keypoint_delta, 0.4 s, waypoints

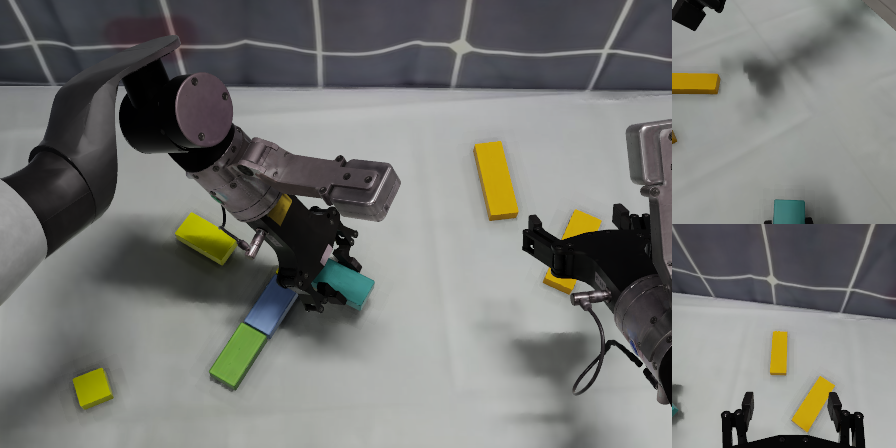R 214 693 345, -13 60 79, 99 2 15, 71. L 3 804 341, 53 82 -22, -39 0 -92, 31. Camera 852, 0 90 45, 100 0 0

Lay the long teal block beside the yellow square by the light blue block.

L500504500506500511495501484
